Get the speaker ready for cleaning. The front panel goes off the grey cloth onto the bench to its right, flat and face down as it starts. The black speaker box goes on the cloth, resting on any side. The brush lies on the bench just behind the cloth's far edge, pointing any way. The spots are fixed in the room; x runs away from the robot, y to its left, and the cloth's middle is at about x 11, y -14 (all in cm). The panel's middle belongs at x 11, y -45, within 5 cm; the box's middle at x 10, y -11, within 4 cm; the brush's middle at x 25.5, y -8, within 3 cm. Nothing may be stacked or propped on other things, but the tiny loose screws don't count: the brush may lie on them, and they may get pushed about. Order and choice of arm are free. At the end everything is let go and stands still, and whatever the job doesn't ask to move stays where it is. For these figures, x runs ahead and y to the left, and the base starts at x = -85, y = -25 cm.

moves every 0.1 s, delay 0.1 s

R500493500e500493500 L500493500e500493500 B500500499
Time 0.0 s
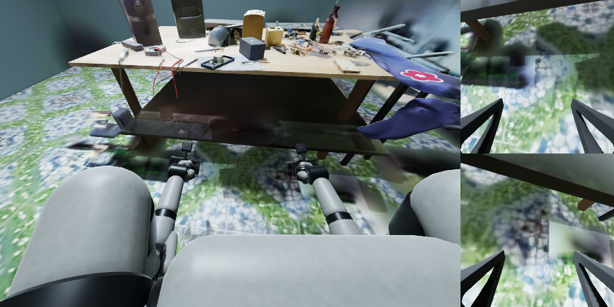C546 R586658381515566574597477500089e575605264 L445657383485565574597523499089e456604266

R500485502e500486501 L501489499e499486499
R500479502e500480501 L501483498e499480499
R500478501e500478501 L501479499e500478499
R500477501e500478501 L501479499e500478500
R500477501e500478500 L501479499e500478500
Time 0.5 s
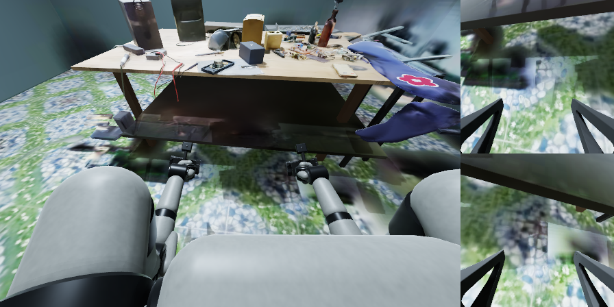C546 R586658381515566574597477500089e575605264 L445657383485565574597523499089e456604266

R500477501e500478501 L501479499e500478500
R500477501e500477501 L501479499e500478500
R500477501e500477501 L501479499e500478500
R500478500e500478500 L501480499e499478500
R500478500e500478500 L501480499e499478500
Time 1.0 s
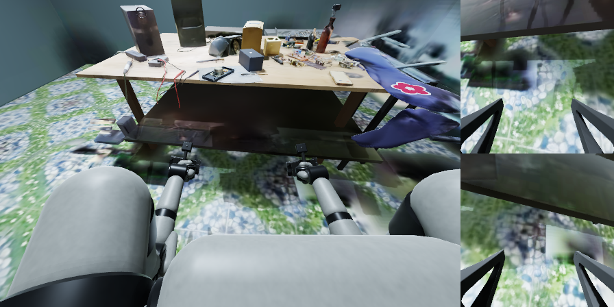C546 R586658381515566574597477500089e575605264 L445657383485565574597523499089e456604266

R500477501e500477501 L501480499e500478499
R500476501e500477501 L500479499e500478500
R500477501e500477501 L501479499e499478499
R500477501e500477501 L501479499e499478499
R500477501e500477501 L501480499e500478499
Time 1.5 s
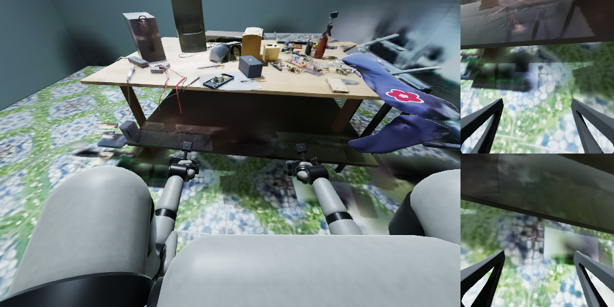C546 R586658381515566574597477500089e575605264 L445657383485565574597523499089e456604266

R500477501e500477501 L501480499e500478500
R500477501e500477501 L501479499e499478499
R500477501e500478501 L501479499e499478499
R500478500e499478500 L501480499e500478499
R500478500e499478500 L501480499e500478499
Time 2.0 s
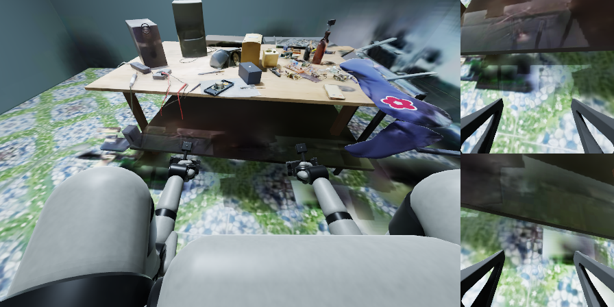C546 R586658381515566574597477500089e575605264 L445657383485565574597523499089e456604266

R500478500e500477500 L501480499e499478499
R500478500e500477500 L501479499e499478499
R500478500e500478500 L500479499e499478499
R499477500e499478500 L500479499e500478499
R500478500e499478500 L501480499e500478499
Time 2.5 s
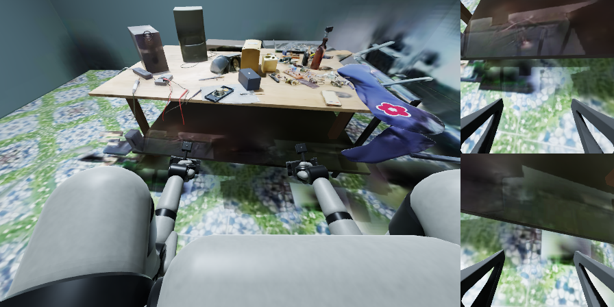C546 R586658381515566574597477500089e575605264 L445657383485565574597523499089e456604266

R500477501e500477501 L501480499e500477499
R500477501e500477501 L501480498e499478499
R500478500e500478500 L501479499e499478499
R500478500e500478500 L501480499e500478500
R500478500e500478500 L501480499e500478500
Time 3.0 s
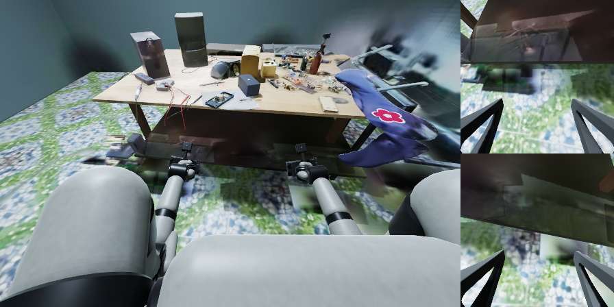C546 R586658381515566574597477500089e575605264 L445657383485565574597523499089e456604266

R500478500e499478500 L501479499e500477499
R500478500e499478500 L501479499e499478499
R500478500e500478500 L501480498e499478499
R500478500e500477500 L500480498e500478499
R500478500e500477500 L501479499e500478500
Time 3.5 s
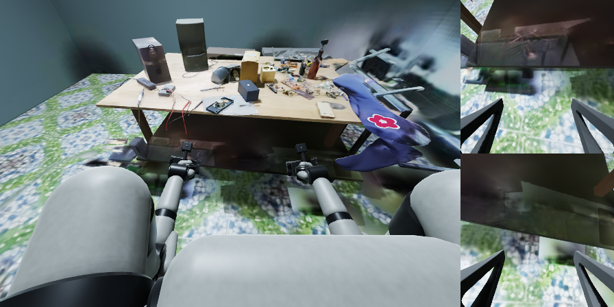C546 R586658381515566574597477500089e575605264 L445657383485565574597523499089e456604266

R500478500e500478500 L501479499e500477500
R501478499e500478500 L501479499e499478500
R500478500e500478500 L501480499e500478500
R500478500e500478500 L501479499e500478500
R500478500e500478500 L501480499e500478500
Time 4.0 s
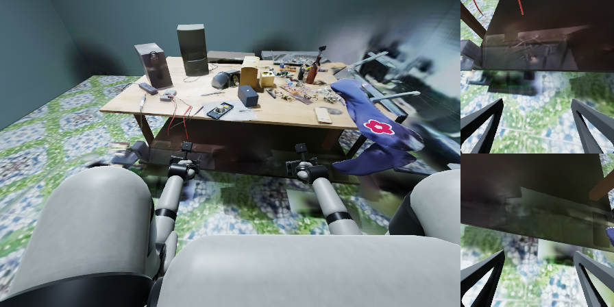C546 R586658381515566574597477500089e575605264 L445657383485565574597523499089e456604266

R500478500e500478500 L501480499e500478500
R500478500e500478500 L501480499e499478500
R500478500e500478500 L501479499e499478499
R500478500e500478500 L501479499e500478499
R500478500e500477500 L501480499e500477499
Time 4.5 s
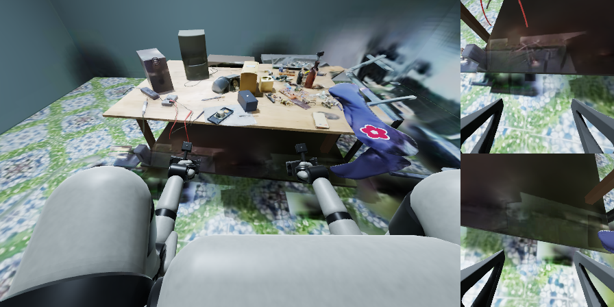C546 R586658381515566574597477500089e575605264 L445657383485565574597523499089e456604266

R500478500e500477500 L501480499e500477499
R500478500e500478500 L501479499e499477499
R500478500e500478500 L501479499e499478499
R500478500e500478500 L500479499e500478499
R500478500e500478500 L501480499e500478500
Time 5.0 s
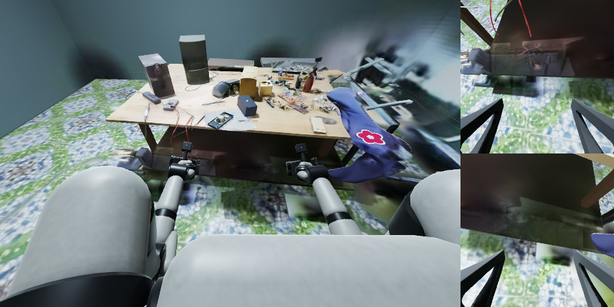C546 R586658381515566574597477500089e575605264 L445657383486565574597523499089e456604266

R500478500e500478500 L501480498e500478499
R500478500e500478500 L501480498e499478499
R500478500e500478500 L501480499e499477500
R500478500e500478500 L500479499e500477500
R500478500e500478500 L500479499e500478500
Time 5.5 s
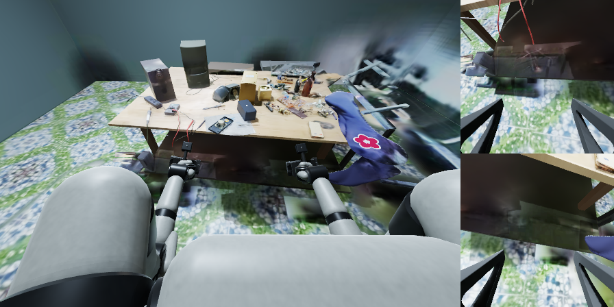C546 R586658381515566574597477500089e575605264 L445657383486565574597523499089e456605266

R500478500e500478500 L501480499e500478500
R500484500e500484500 L501486499e500484500
R500491500e500491500 L501493498e500491499
R500496500e500496500 L501498498e500496499
R500498500e500497500 Le500497500
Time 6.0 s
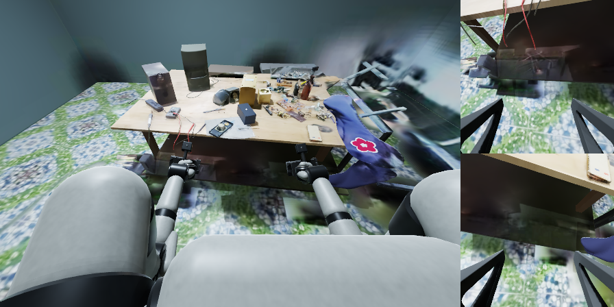C546 R586658381515566574597478500089e575605264 L445657383486565575597523499089e456604266

Re499498500 Le500497500
Re499498500 Le500497500
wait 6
R491497494499497500500 L500497499499502500500
R483496489498495500500 L501496498497503500500
R466494479496490501500 L503494497494506501493
R454499468492486501500 L506492496493509501493
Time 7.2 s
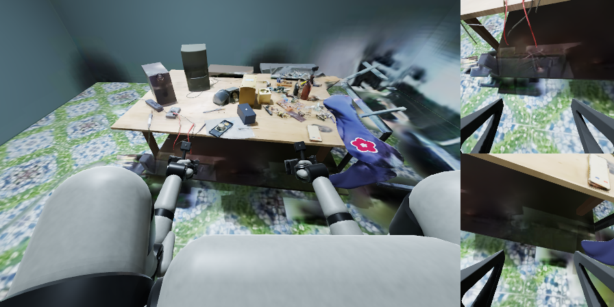C546 R582654380512566574597477505089e576605262 L444657382486568572597523496088e453603265

R445496462491483501495 L504485497492512501489
R443494461491482501495 L503483496490513502493
R441492461492482501495 L503483494488514502488
R442493460491482501500 L504482494488515502492
R442492460491482502500 L502481494488515502487
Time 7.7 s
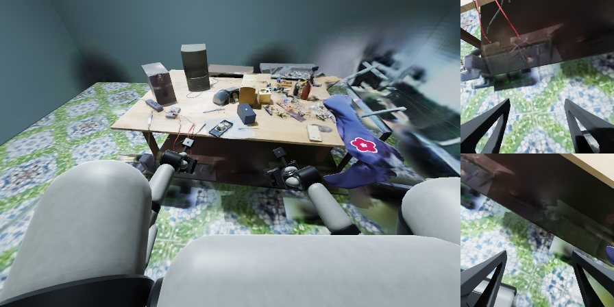C546 R553650362491576564591480537083e582605254 L447652378499580559593522471069e442596268

R443491461492482501500 L501481494488515502492
R442489462492482501494 L501481494488515503488
R443486465492482501494 L501481493488515503492
R444485467493482501494 L500482494488514503488
R443486467493482501500 L497483494489513503492
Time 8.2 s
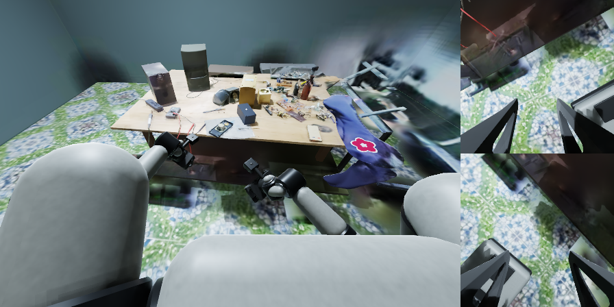C546 R523647340472585545575490566076e584603256 L450645373511592538581515443048e431581275

R445486468493483502500 L497484496491511503491
R449486472494485502500 L496485498493509503495
R463491480495489500500 L498489500495507502495
R472494485496492501500 L499491500497505501500
R487496494498496501500 L498495501499503501500
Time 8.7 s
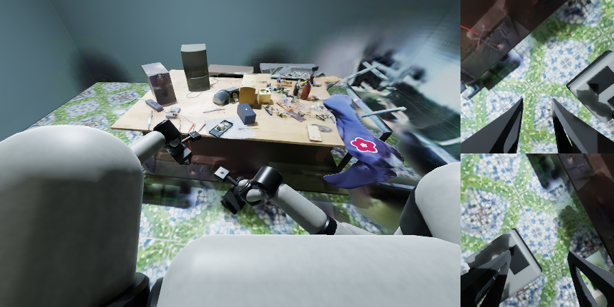C546 R499642326461588528556498583074e579601265 L451639370513597522570507429036e427569281

R495499497e501495507 L498498501
R499501497e502495505
hold
hold
hold
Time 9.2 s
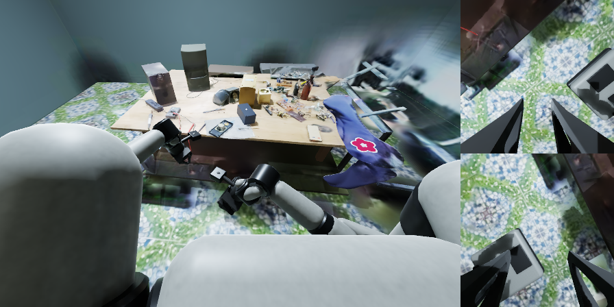C546 R497641324460588525553501584074e578600267 L451639370513597522569507428036e427567281

hold
hold
hold
hold
B504503498
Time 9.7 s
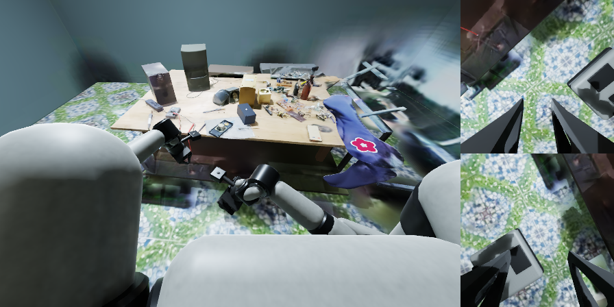C546 R497641324460588525553500584074e578600267 L450639371513597522568507427036e427567282

B509505496
B513507494
B516509493
B516510494
B516510494
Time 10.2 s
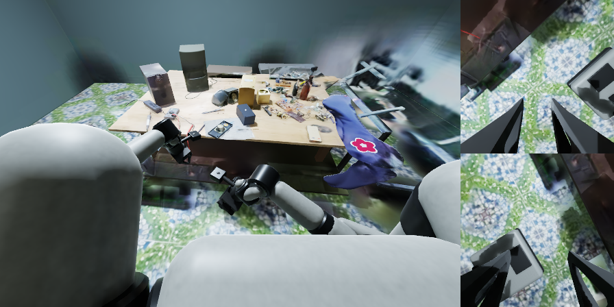C546 R497641324460588525553500585074e579600267 L450639371513597521568507427036e427567281

B516510494
B517510494
B517509493
B517509493
B517509494
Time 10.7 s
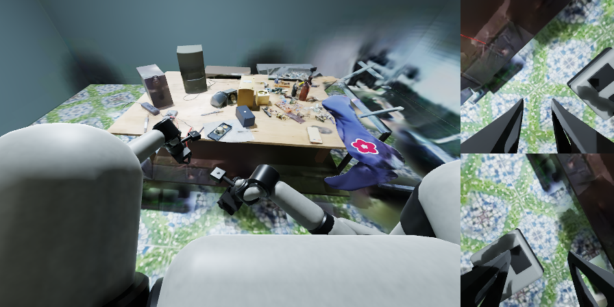C546 R496641324460588525553500585074e579600267 L450639371513597522568507427036e427567281

B516510494
B516510494
B516510493
B516510493
B517510493
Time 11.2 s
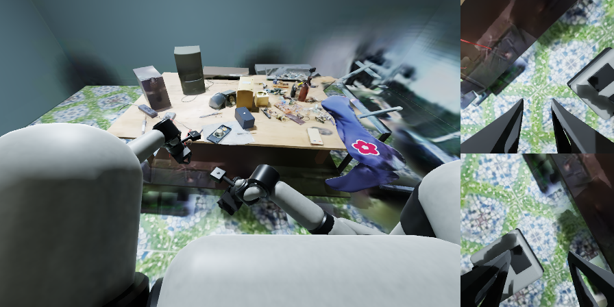C546 R496641324460588525553500585074e579600267 L450639371513597522568507427036e427567281

B517510494
B517510494
B517510494
B516509494
B516509493
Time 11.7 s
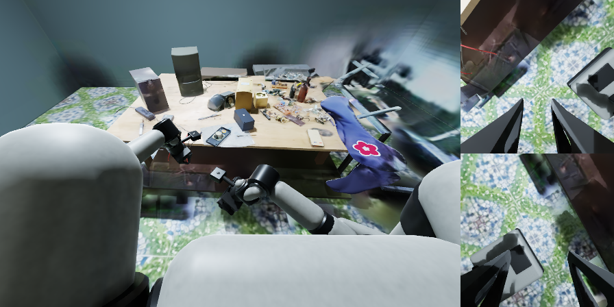C546 R496641324460588525553500585074e579600267 L450639371513597522568507427036e427567281

B516509493
B516510493
B517510494
B517510494
B517510494
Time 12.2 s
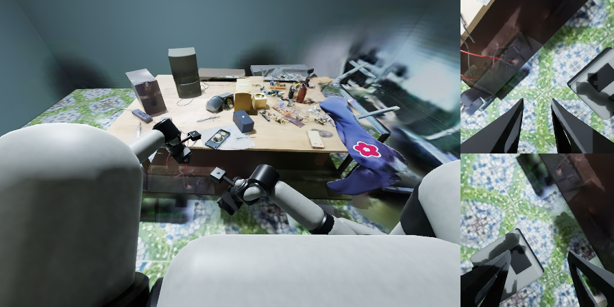C546 R496641324460588525553500585074e579600267 L450639371513597522568507427036e427567281

B517510494
B516510494
B516510494
B516510493
B516509493
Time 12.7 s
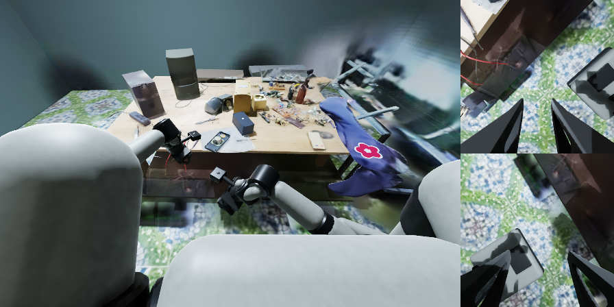C546 R496641324460588525553500585074e579600267 L450639371513597522568507427036e427567281

B517509493
B517509494
B517510494
B517510494
B516510494
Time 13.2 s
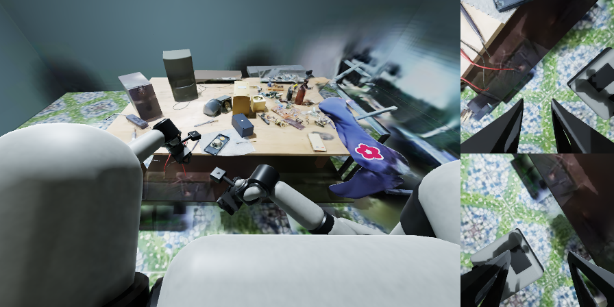C546 R496641324460588525553500585074e579600267 L450639371513597522568507427036e427567281

B516510493
B516510493
B516510493
B517510494
B517510494
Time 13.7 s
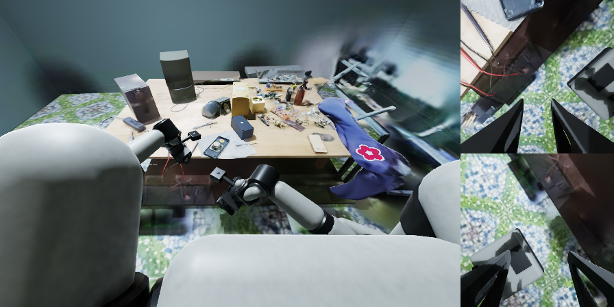C546 R496641324460588525553500585074e579600267 L450639371513597522568507427036e427567281

B517509494
B516509494
B516509493
B516510493
B516510494
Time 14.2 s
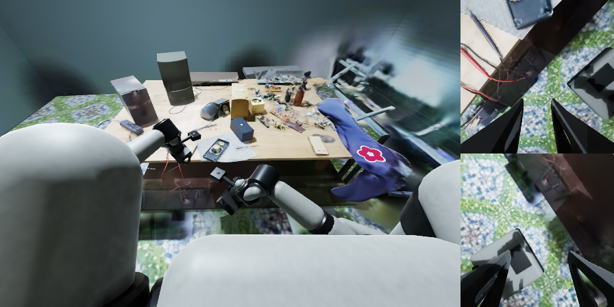C546 R496641324460588525553500585074e579600267 L450639371513597522568507427036e427567281

B516510493
B517510494
B517510494
B517510494
B516510494
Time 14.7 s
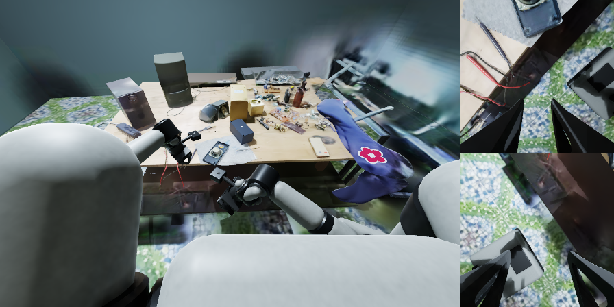C546 R496641324460588525553500585074e579600267 L450639371513597522568507427036e427567281

B516510493
B516509493
B516509493
B517509494
B517510494
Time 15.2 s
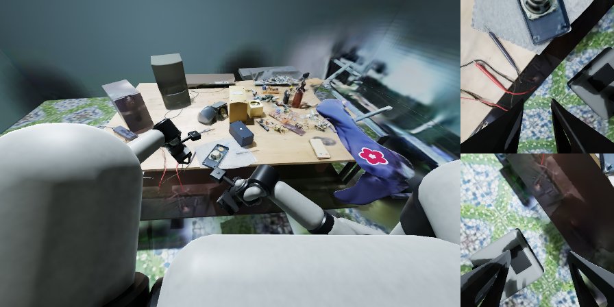C546 R496641324460588525553500585074e579600267 L450639371513597522568507427036e427567281

B517510494
B516510494
B516510493
B516510493
B516510493
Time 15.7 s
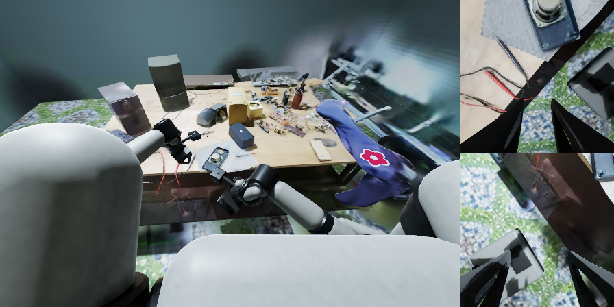C546 R496641324460588525553500585074e579600267 L450639371513597522568507427036e427567281

B517510494
B517510494
B517510494
B516510493
B516510493
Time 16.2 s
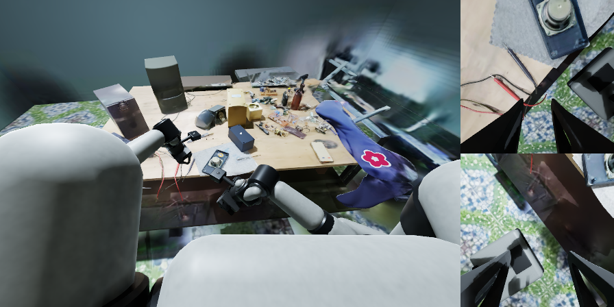C546 R496641324460588525553500585074e579600267 L450639371513597522568507427036e427567281

B516509494
B516509494
B516509494
B516510494
B516510493
